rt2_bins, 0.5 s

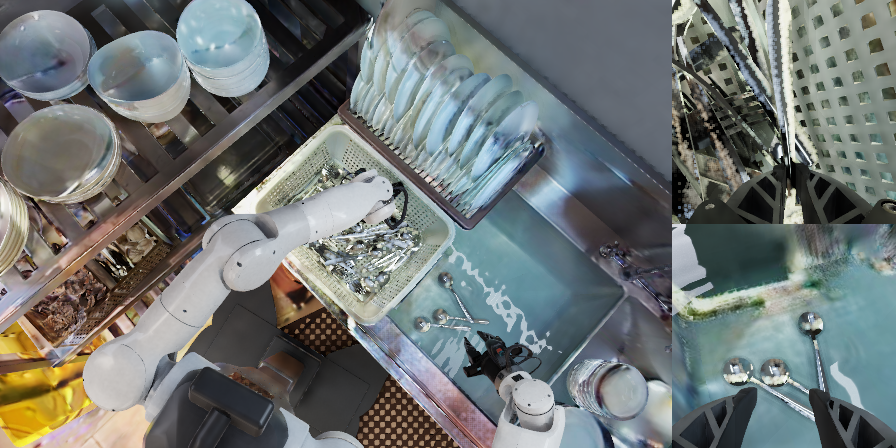R 353 -427 181, 38 45 -81, 77 -64 0, 36. L 567 -55 206, 29 -6 -95, 78 -57 27, 5. Camera 233 -88 1367, 19 9 -98, 45 -89 0

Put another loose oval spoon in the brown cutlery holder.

0 128 128 128 128 128 128 140 128 128 139 128 128 128 255
